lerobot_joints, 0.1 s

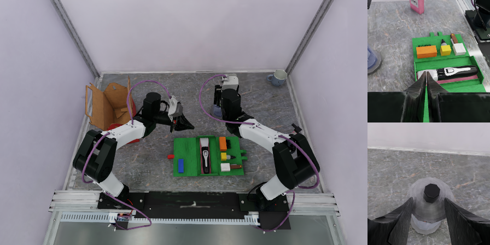R joints 28 91 54 23 27 5, 447 -148 200, 98 1 -22, 1 -100 2, 47. L joints -26 94 52 21 69 19, 279 -4 177, -12 -98 -13, -99 12 2, 0. Camera -153 -5 970, 50 4 -87, 2 -100 -4
{"right_j1.pos": 28.0, "right_j2.pos": 91.0, "right_j3.pos": 53.9, "right_j4.pos": 23.3, "right_j5.pos": 27.5, "right_j6.pos": 4.9, "right_grip.pos": 54, "left_j1.pos": -25.9, "left_j2.pos": 94.3, "left_j3.pos": 52.3, "left_j4.pos": 20.7, "left_j5.pos": 69.4, "left_j6.pos": 19.2, "left_grip.pos": 0}

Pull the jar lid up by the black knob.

{"right_j1.pos": 27.3, "right_j2.pos": 91.4, "right_j3.pos": 55.3, "right_j4.pos": 24.0, "right_j5.pos": 27.2, "right_j6.pos": 5.1, "right_grip.pos": 55, "left_j1.pos": -25.9, "left_j2.pos": 94.3, "left_j3.pos": 52.3, "left_j4.pos": 20.7, "left_j5.pos": 69.4, "left_j6.pos": 19.2, "left_grip.pos": 0}
